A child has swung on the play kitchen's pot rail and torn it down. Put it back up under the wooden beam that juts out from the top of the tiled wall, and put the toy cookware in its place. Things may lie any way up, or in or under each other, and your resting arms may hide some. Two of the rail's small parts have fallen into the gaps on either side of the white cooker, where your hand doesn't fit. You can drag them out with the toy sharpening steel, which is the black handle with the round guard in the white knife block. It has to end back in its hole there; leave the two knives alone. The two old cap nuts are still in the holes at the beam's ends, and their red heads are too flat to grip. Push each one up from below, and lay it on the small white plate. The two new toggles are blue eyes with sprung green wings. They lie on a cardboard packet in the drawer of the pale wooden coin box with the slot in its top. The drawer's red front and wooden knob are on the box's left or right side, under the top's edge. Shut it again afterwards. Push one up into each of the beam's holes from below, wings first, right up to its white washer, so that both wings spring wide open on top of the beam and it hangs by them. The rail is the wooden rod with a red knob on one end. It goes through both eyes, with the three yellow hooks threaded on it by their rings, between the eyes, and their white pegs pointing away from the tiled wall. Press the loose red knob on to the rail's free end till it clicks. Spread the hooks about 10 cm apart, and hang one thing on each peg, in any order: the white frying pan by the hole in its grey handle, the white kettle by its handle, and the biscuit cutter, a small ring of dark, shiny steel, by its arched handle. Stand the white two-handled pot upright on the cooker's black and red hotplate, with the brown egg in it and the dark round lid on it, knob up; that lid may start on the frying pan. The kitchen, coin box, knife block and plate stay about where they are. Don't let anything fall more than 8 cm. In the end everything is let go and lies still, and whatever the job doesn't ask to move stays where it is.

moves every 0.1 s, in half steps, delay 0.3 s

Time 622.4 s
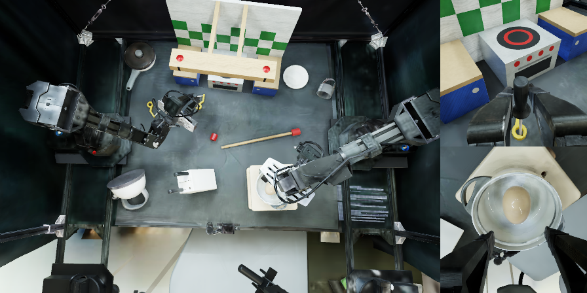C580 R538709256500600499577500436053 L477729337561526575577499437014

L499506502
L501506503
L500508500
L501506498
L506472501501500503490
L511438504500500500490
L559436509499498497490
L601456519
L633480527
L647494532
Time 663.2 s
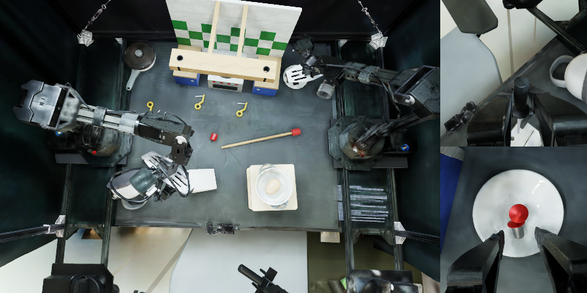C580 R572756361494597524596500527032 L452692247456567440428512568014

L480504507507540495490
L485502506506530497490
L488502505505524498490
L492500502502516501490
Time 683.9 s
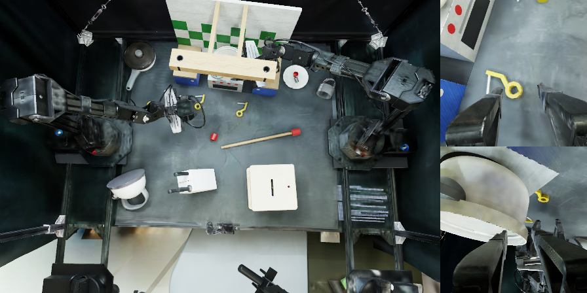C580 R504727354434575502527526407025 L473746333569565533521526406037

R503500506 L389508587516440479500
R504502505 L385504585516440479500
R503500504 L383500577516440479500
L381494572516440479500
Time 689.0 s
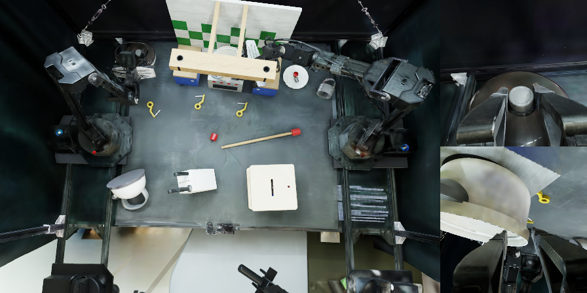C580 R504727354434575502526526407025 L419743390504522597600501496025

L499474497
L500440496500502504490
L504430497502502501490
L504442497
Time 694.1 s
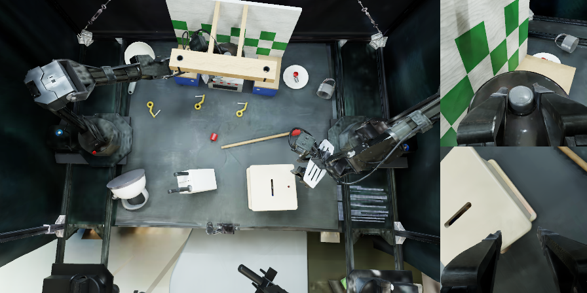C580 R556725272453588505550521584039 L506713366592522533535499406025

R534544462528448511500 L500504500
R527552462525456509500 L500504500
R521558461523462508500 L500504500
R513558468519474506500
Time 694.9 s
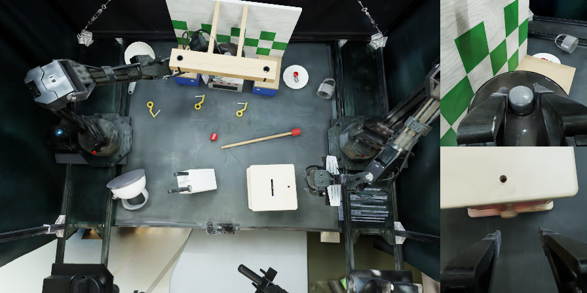C580 R566736259441581498498501600040 L506713366592522533534499406025

R504514500
R504512500
R504514502
R504514502
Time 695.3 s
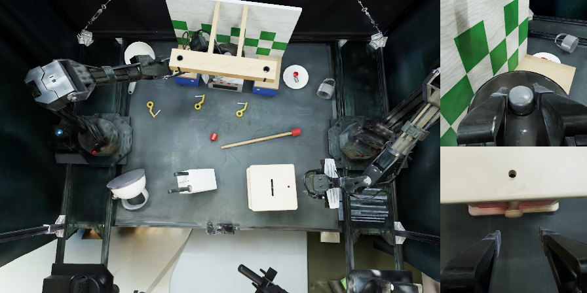C580 R566738258441580498495499600040 L506713366592522533534499406025

R503512499
R504512500
R502512501
R502512501
R504512502
R504512500
R502512501
R502512501
R502512501
R502512501 L499512502
R504512500 L499526506
R503512499 L498524504
R502510501 L495516502
R502512501 L494506499
R502512501 L495500497
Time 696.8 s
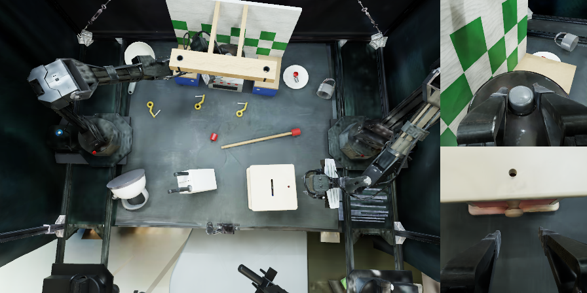C580 R566738258441580498495499600040 L507715366592522533534499406025

R504512502 L496500495499500502520
R504512502 L495500497499500502520
R504512502 L497498496500500500516
R502512501 L496498498
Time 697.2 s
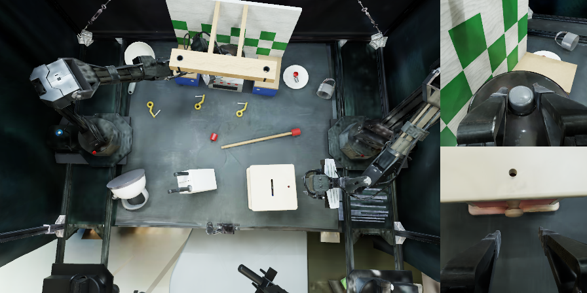C580 R566738258441580498495498600040 L507716366592522533534499406026

R502512501 L496496498
R502512501 L496496498
R504512502 L496498498
R504512502 L496496498
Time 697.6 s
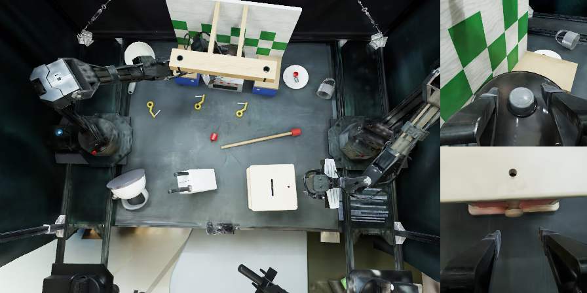C580 R566738258441580498495498600040 L507716366592523533534499406043

R502510501 L496498498
R503508499 L496498498
R502508501 L496496498
R503506499 L496496498
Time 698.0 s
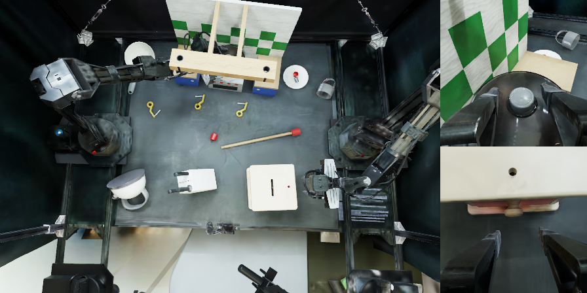C580 R566739258441581499495498600040 L507716366592523533534499406043

R502506501 L496496498
R502506501 L498496499
R503506499 L498496499
R503506499 L498496499
R503506499
R503508499
R503506499
R503506499
R476526494501500498500
R449544488496500498500
R446550495
R454544497
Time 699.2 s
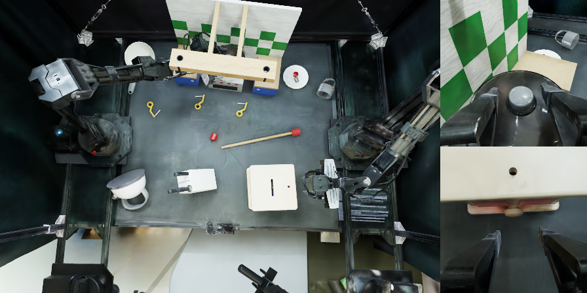C580 R565740258441581498494498600040 L506716366592522533534499406043

R473526495
R487512495
R496504495500500500477
R499502497500500500477
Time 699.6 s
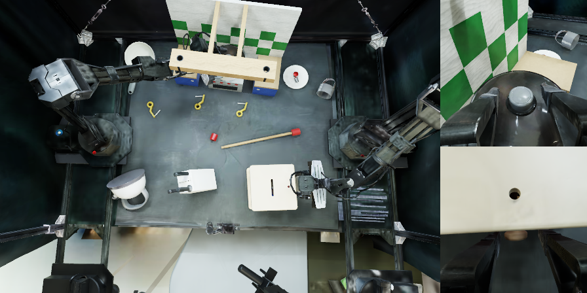C580 R558748257442581498495499600040 L506716366592522533534499406043

R499502497500500500487
R501502498500500500494
R499502502502502501494
R498502499502502501494
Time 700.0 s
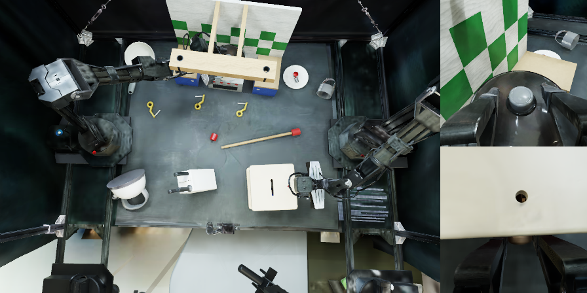C580 R558748257442581497494499600024 L506716366592522533534499406043

R500502500500500500504
hold
hold
hold
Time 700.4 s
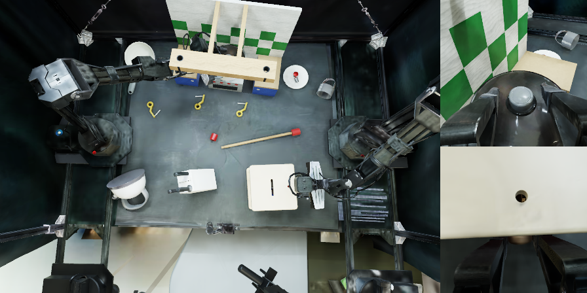C580 R558748257441581497494499600024 L506716366592522533534499406043

R529504502
R557502504
R579504505
R583504507
R581504506504500497500
R580504507
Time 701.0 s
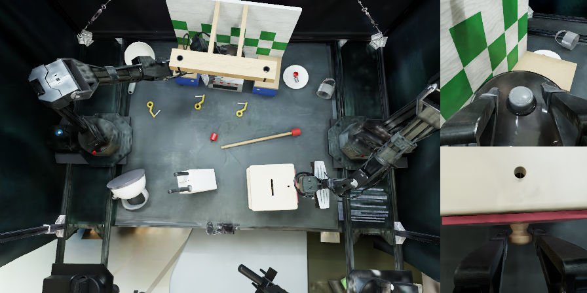C580 R563748257441581497494500600024 L506716366592522533534499406043

R571504507
R561504508
R537504507
R517504507
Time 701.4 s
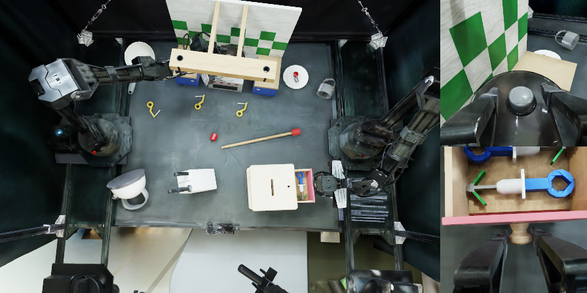C580 R577748257442581497494499600024 L506716366592522533534499406043

R503502504502500501521
R498502504502500501521
R500502504502500501514
R500504504
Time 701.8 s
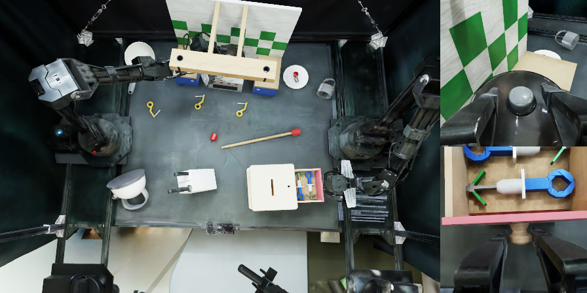C580 R583748258442581497494500600030 L506716366592522533534499406043

R500504504
R502506505
R500506504
R500504504
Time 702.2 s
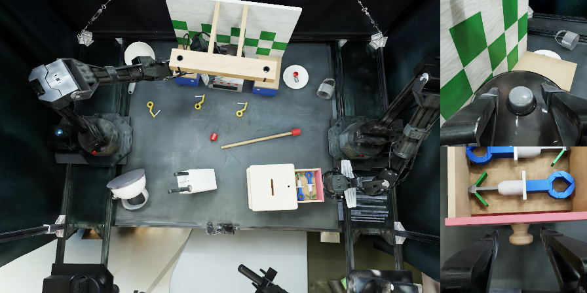C580 R583748257442581496494501600044 L506716366592522533534499406043

R501504507
R501506507
R500506504
R501508507
R501506507
R502506505
R502506505
R502506505
R521476503 L463492493492498510500
R541444500501502498500 L424486488487496520500
R539438496493516487500 L398492490479488500500
R525448500490532476500 L387508498476480478500
R505466503489546471496 L411556463478484481500
R497478501489550469500 L433594427484490496500
R496484500489550466495 L452620403490496510500
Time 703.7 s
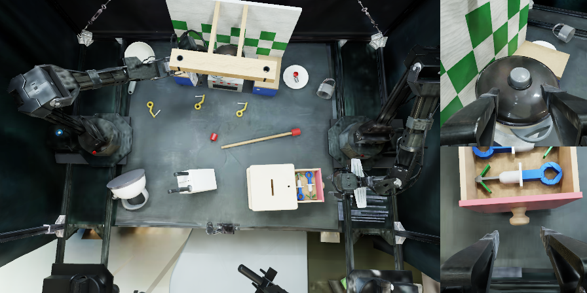C580 R589740257445583497499503600044 L494714363590527534537491408043

R496484503490548465500 L461628397492498519500
R496482503487546466500 L452628405498498524500
R496478503484546466500 L441622411504498527500
R494478503484546466495 L436604426508500527500
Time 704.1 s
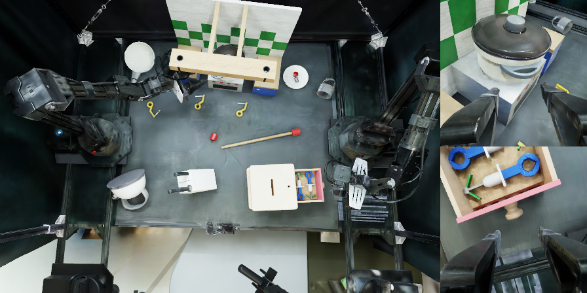C580 R589736258462593504529508595039 L483727352589527537543482411043

R490476501484546466495 L433588436511502526500
R485476503484546466495 L443568455511502522500
R482478504484546466500 L453554465509502521500
R475482504483548468500 L468538480506502515500
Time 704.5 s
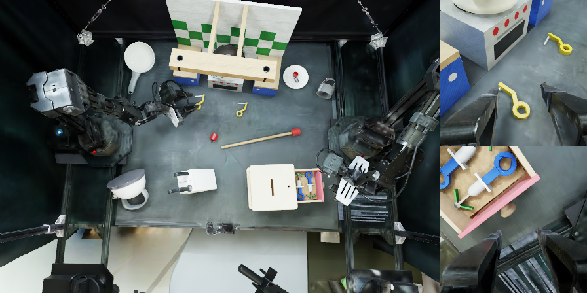C580 R589733260483599503556507582036 L474745337585537538544490411043

R471486507485550469500 L480524491501500510500
R464492508485548469494 L488514498502500505500
R459496507483548468494 L490510501
R457500508481548469495 L491510500
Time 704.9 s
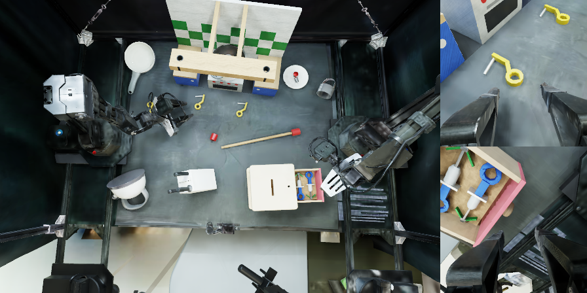C580 R587729261502600495578501562032 L469751331583541539544498410043

R455502507480548471500 L491512500
R453504506479546472500 L492512498
R453504506477544476500 L491510500
R457502504478538479500 L490512497
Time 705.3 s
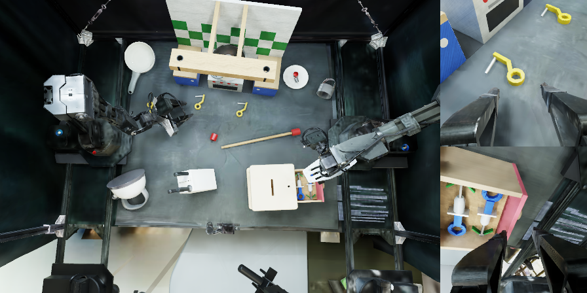C580 R580729263517597483593490536026 L469751331582541540544498410043

R462500502480532482500 L489510499
R469498499484524487495 L489512499
R475496500488520489495 L489510499
R483496498492510493500 L492510498
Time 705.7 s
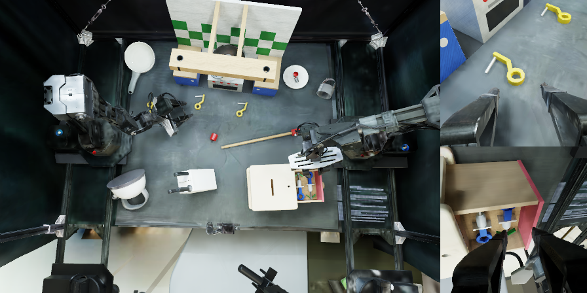C580 R574730265524591466597479514026 L468751331582541539544498410043

R490496497496504495500 L492512498
R494496494 L492512498
R494496494 L490512497
R494496494 L490512497
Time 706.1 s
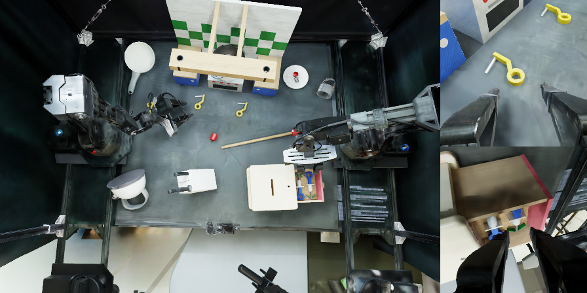C580 R571730265526587459597474505021 L468751331582541539544498410043

R493496496 L489512499
R494496494 L489512499
R494496494 L492512498
R494496494 L492512498
R495496497 L492512498
R493496496 L489512499
R496498495 L490512497
R495498497 L490512497
R496496498 L492512498
R496498498 L492510498
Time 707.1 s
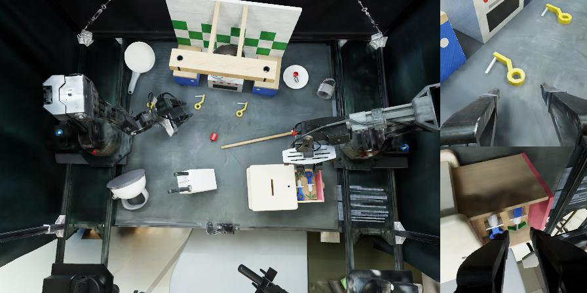C580 R570730265526587458596474505021 L468751332582541540544498410043

R496496498 L490512497
R496498498 L489512499
R497498496 L492512498
R496498498 L492510498
R496498498 L492510498
R497498496 L489512499
R496498498 L490512497
R510528482503500499500 L492512498
R523560470505500498500 L492510498
R530568466 L490512497
R527560471 L490512497
R519536483 L492510498
R511518492 L492512498
R508506498499500497479 L491512500
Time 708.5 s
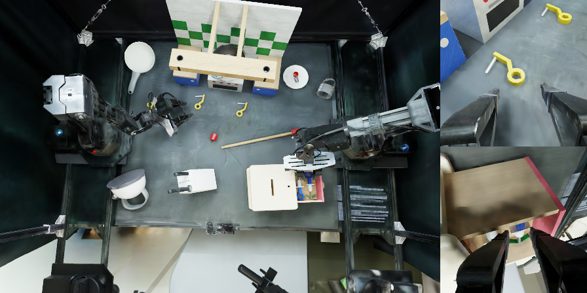C580 R573739261525588460597475505021 L468751332582541540544498410043

R503502499501500498479 L490512497
R504502500501500498491 L490512497
R503502499501500498491 L492510498
R503502499499500497491 L492510498
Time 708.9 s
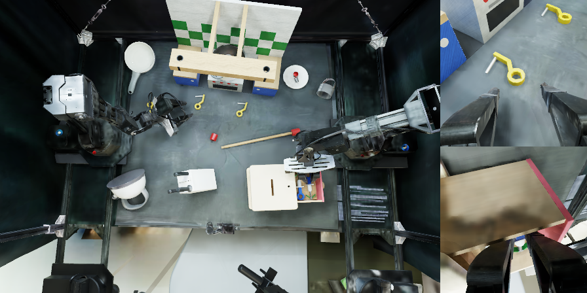C580 R573741260525588460597475505011 L468751332582541540544498410043

L489512499
R503502499 L489512499
R505502498 L492510498
R503502499 L493510496
L492512498
L492510498
R503502499 L492510498
L490512497
L490512497
L492510498
L492510498
R496472503500500500491 L492510498
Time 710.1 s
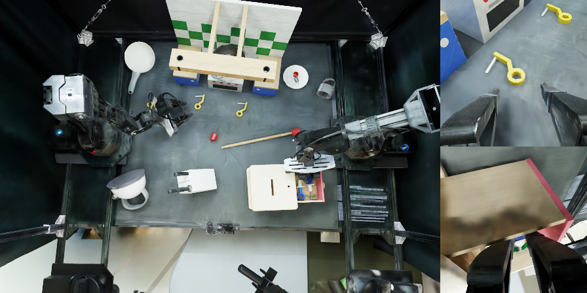C580 R573741260526588460596474505010 L468751332582541540544498410043

R492440507499500502491 L492510498
R474420518495506509491 L489512499
R461416526491512513491 L489512499
R430434544481524522491 L492510498
R409452555472532530491 L492510498
R395462563467538535491 L492512498
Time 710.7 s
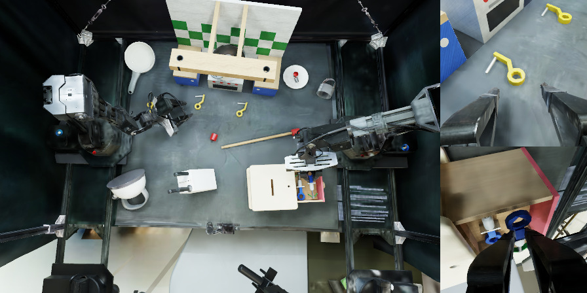C580 R570730262523588458597476503010 L468751332582541540544498410043

R392464564466540538491 L492512498
R395466563467540539491 L490512497
R397466564467540539491 L490512497
R398466565467540539491 L492512498
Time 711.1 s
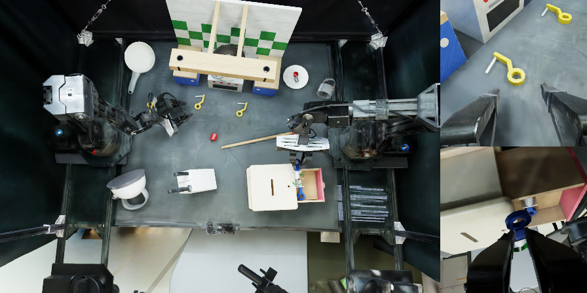C580 R556724271501581442599491489010 L468751332582541540544498410043

R400464566467540539491 L492512498
R404464568470540538491 L489512499
R404462571469540540491 L489512499
R406462572469540540491 L492512498
